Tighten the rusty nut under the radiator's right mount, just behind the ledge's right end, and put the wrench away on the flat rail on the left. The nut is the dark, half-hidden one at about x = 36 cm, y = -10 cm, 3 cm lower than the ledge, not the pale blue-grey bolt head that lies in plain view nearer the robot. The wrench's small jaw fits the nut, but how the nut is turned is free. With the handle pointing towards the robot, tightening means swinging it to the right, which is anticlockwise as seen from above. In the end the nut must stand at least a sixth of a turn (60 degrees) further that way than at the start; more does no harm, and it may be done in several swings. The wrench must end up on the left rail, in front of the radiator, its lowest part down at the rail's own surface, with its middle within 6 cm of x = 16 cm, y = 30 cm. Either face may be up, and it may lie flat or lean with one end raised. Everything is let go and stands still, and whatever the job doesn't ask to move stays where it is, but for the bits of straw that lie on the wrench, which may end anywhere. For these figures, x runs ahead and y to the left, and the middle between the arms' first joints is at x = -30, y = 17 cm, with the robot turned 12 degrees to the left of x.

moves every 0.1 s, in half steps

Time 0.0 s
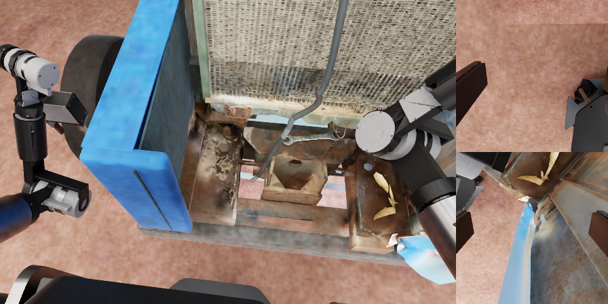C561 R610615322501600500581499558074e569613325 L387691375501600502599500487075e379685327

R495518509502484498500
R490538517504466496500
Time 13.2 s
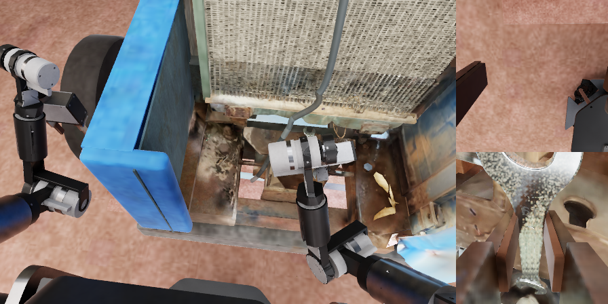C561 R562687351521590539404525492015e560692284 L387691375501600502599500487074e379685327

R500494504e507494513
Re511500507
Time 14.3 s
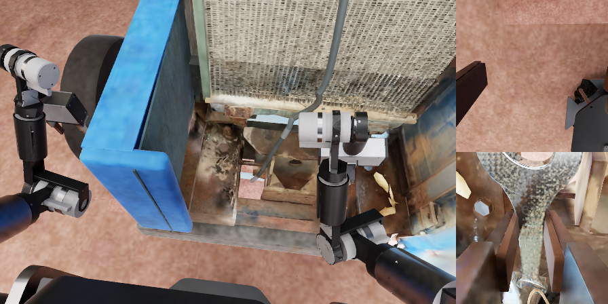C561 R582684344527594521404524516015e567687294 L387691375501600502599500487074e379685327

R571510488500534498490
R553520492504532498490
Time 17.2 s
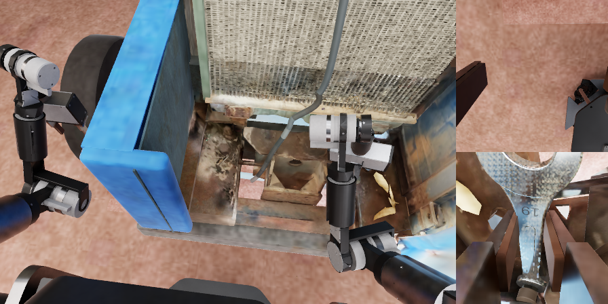C561 R593697350530594519408523532015e574694290 L387691375501600502599500487074e379685327

R527498491496470500490
R529496493498468500490e512508495
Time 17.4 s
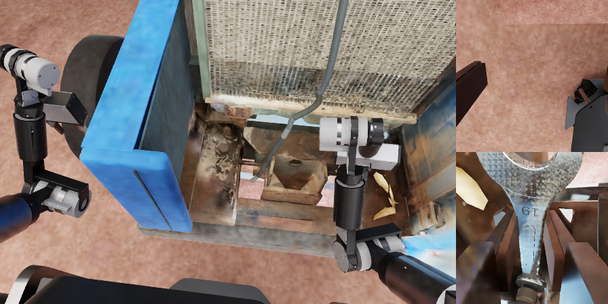C561 R596696349528594521405524520015e577695290 L387691375501600502599500487074e379685327

R530496495498468500490e499506494
R528498495496470502490
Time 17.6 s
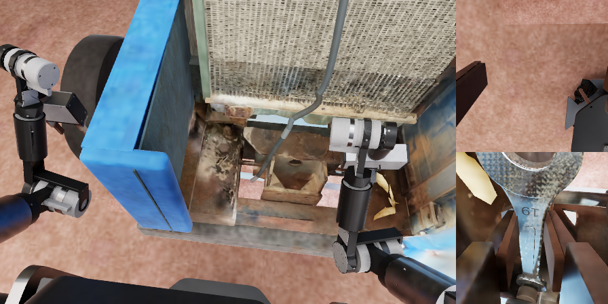C561 R599696349525594523403523509015e578695289 L387691375501600502599500487074e379685327

R528498497496470500490
R530498499498470498490e504502502
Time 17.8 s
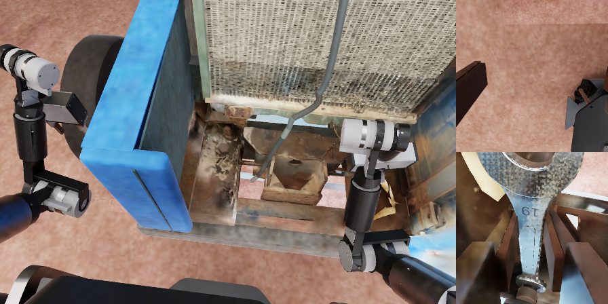C561 R602696349522594525403524497015e581696290 L387691375501600502599500487074e379685327

R530498501500468500490e494500501
R526500501500470502490
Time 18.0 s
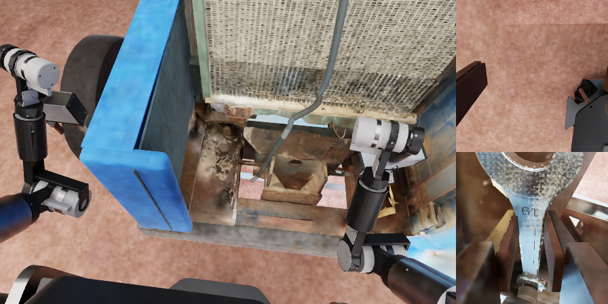C561 R605695349519594527404523486015e581696290 L387691375501600502599500487074e379685327

R528500503500470500490
R531500505500470500490e505496508
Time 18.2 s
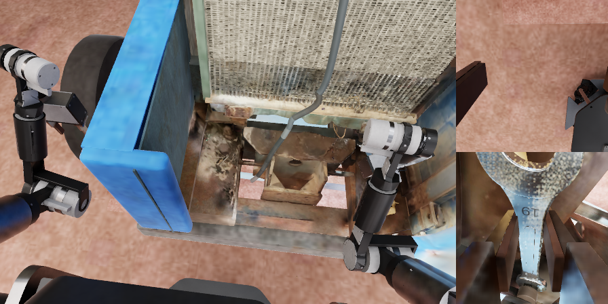C561 R608695349516594529405523477015e584696290 L387691375501600502599500487074e379685327

R529500507500468500490e493494509
R525500507500470500490
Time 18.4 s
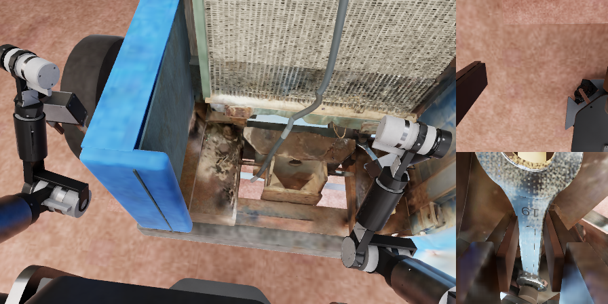C561 R611695350512594531410523463015e583696291 L387691375501600502599500487074e379685327

R527500509500470500490
R527500511500468500490e476480521
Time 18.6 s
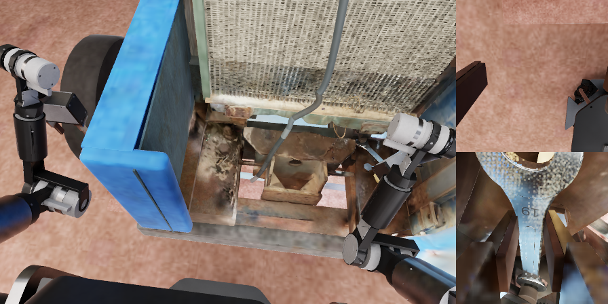C561 R615695352508594532415524452015e583694292 L387691375501600502599500487074e379685327

R524500514500470500490e470476523
R522500516500472500490
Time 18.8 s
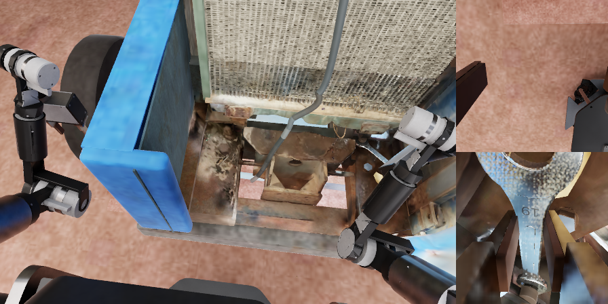C561 R617695353506594533420524445015e580693294 L387691375501600502599500487074e379685327

R524500516500470502490
R520500514500474500490e485472526
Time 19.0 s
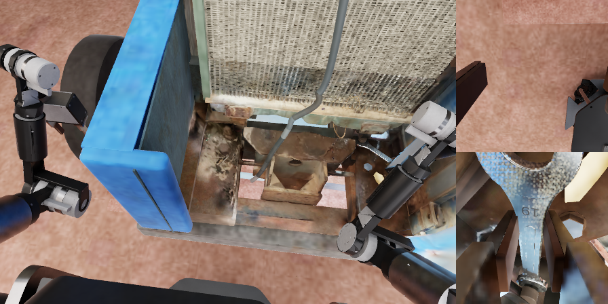C561 R620695355501594533428524434015e580690297 L387691375501600502599500487074e379685327

R511498511500482500490
R505498506500492502490
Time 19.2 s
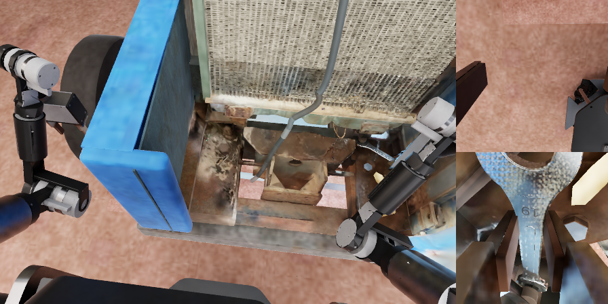C561 R621695356499594533431523431015e579688299 L387691375501600502599500487074e379685327

Re492492505
Re490494503
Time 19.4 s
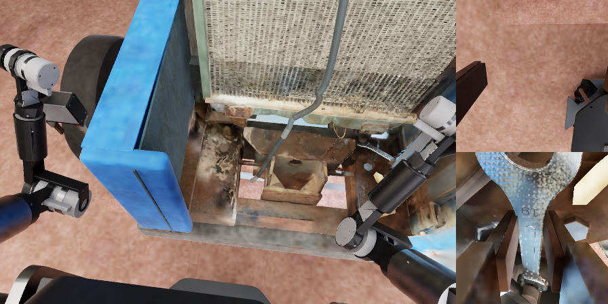C561 R621695356498594533432523430015e579688299 L387691375501600502599500487074e379685327

hold
hold
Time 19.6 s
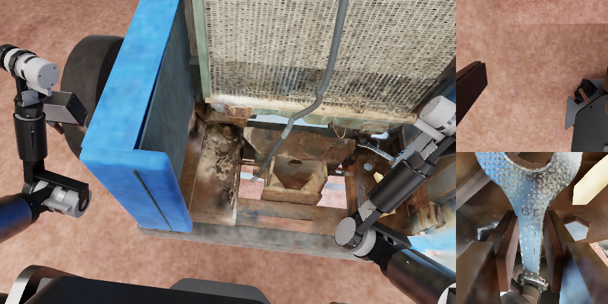C561 R621695356498594533432523431015e579687299 L387691375501600502599500487074e379685327

hold
R495502492500508498490
R491504487500516496490
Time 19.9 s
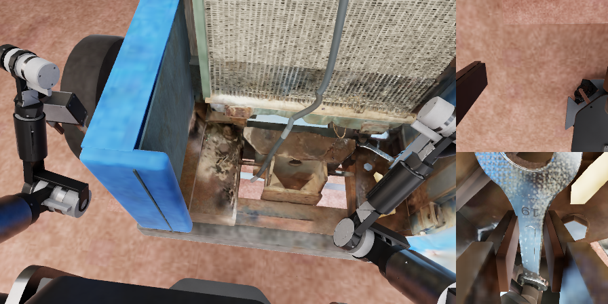C561 R620695355500594533431524432015e578688299 L387691375501600502599500487074e379685327

R492506483500514496490e445490492
R496506482498510498490e447486496
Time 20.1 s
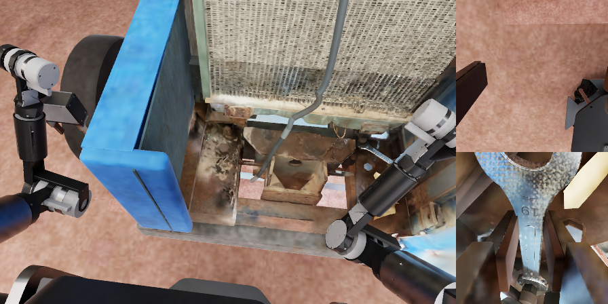C561 R620696353504594533428525436015e572687298 L387691375501600502599500487074e379685327

R487504475496518500490
R485502469498524498490
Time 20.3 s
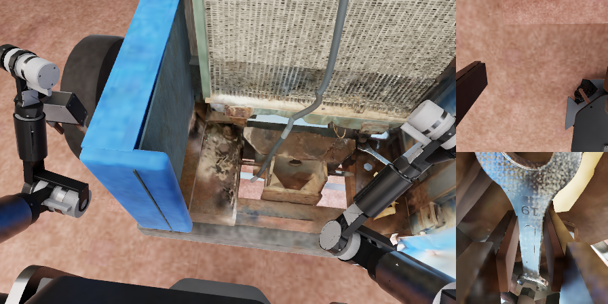C561 R619696351506595531424524440015e568686297 L387691375501600502599500487074e379685327

R474496467498530498490
R468488465498538500490
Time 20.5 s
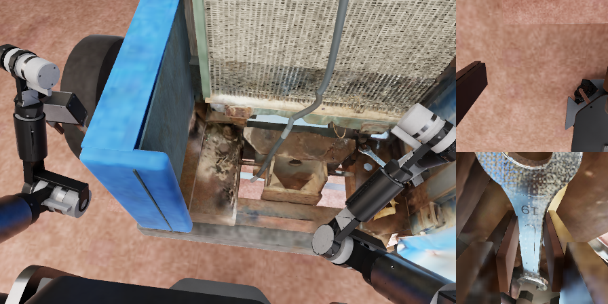C561 R616695346511595529415525453015e562686294 L387691375501600502599500487074e379685327

R461470476500540500490
R456454485500540500490e494494499
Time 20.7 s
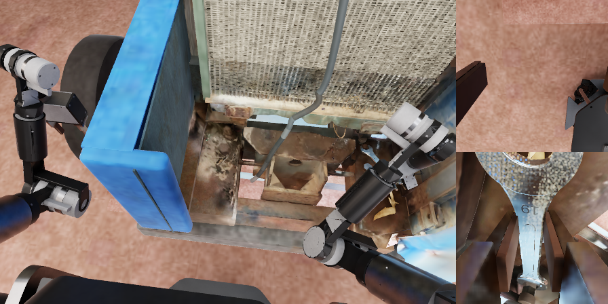C561 R611692344515595527409524466015e558684293 L387691375501600502599500487074e379685327

R447444492500538500490e505494508
R447440494502536498490
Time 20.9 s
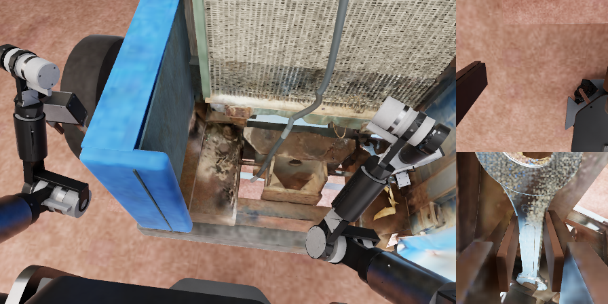C561 R606685343520595524405525480015e557683294 L387691375501600502599500487074e379685327

R418456489502528498490
R397472481502518498490e471502475
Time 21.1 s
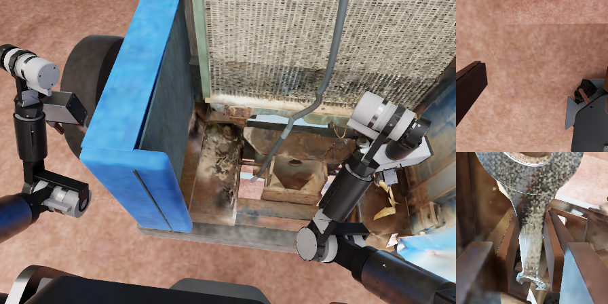C561 R599682342522595523404525488015e552681293 L387691375501600502599500487074e379685327

R380488473502508496490e499526468
R376498469501504494490
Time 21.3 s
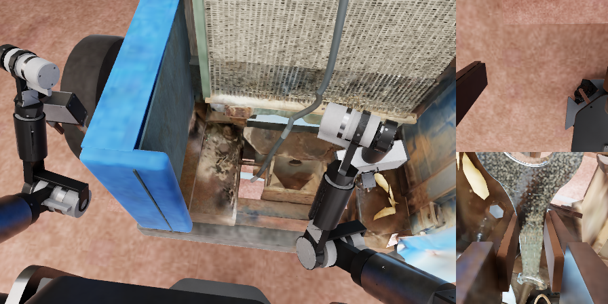C561 R583680338525594523404527493015e552684288 L387691375501600502599500487074e379685327

R375504457504496496490
R376504451506490495490e507526469
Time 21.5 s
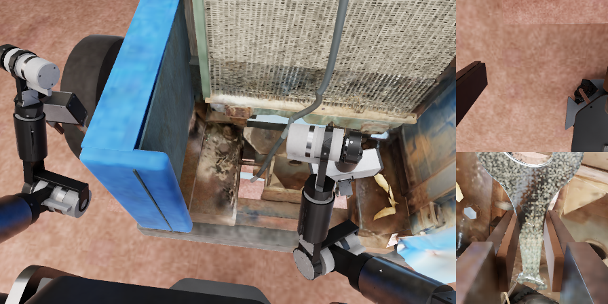C561 R569681333525594524404528492015e551687284 L387691375501600502599500487074e379685327

R380506447508484495490e511524473
R383508444509478493490
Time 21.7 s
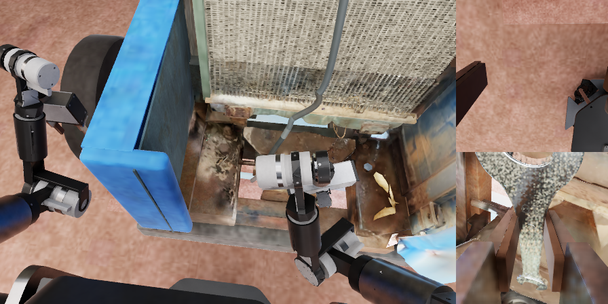C561 R556681327526592529406531486015e552689282 L387691375501600502599500487074e379685327

R381512459512472497490
R381514475514466500490
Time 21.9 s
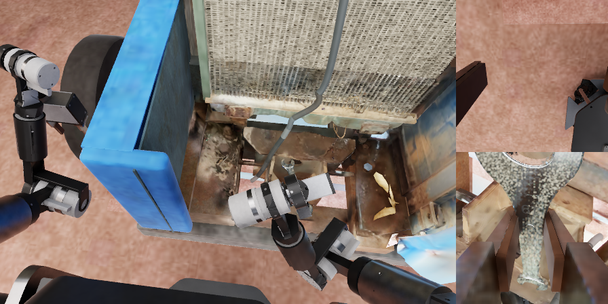C561 R543683323522591536408532477015e553691280 L387691375501600502599500487074e379685327

R387518498514460502490
R391522518515458504490
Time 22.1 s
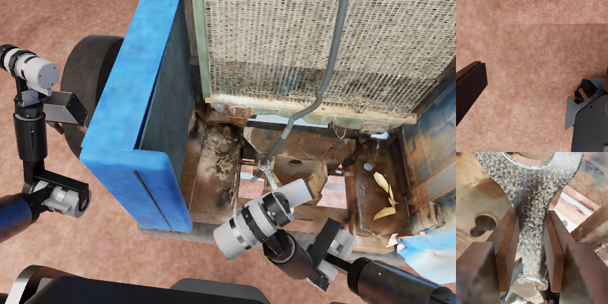C561 R531685324515588544412532465015e554692278 L387691375501600502599500487074e379685327

R403534533511468505490
R412542542509476507490
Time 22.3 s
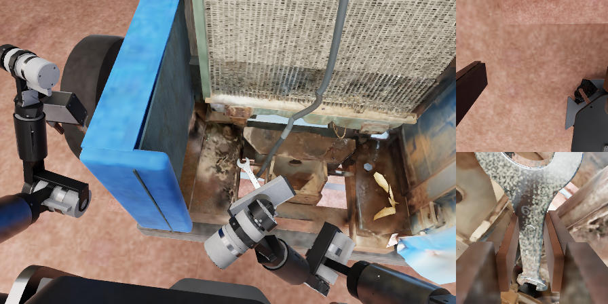C561 R523687327509587548415532458015e554693277 L387691375501600502599500487074e379685327

R421548551507484507490
R428552556505488508490e490514465
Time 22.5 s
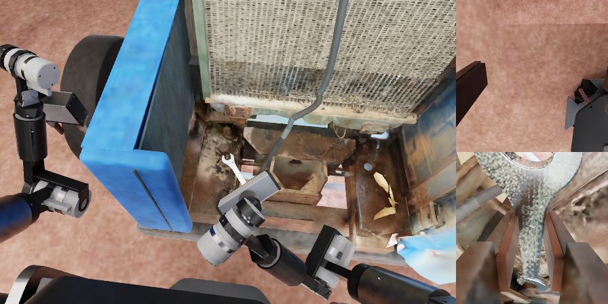C561 R512694335501585552418531452015e554695274 L387691375501600502599500487074e379685327

R439550551503490508490e484512464
R448546542501494506490
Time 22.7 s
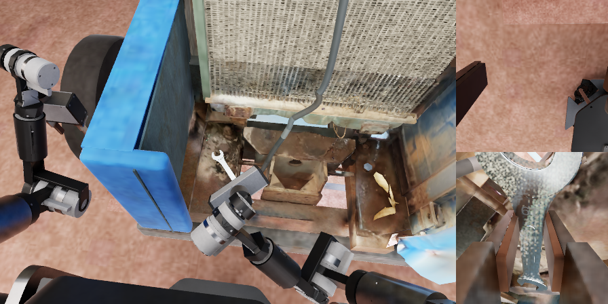C561 R507698339498585553419529450015e553696271 L387691375501600502599500487074e379685327

R465538530500496504490
R480532518498498502490
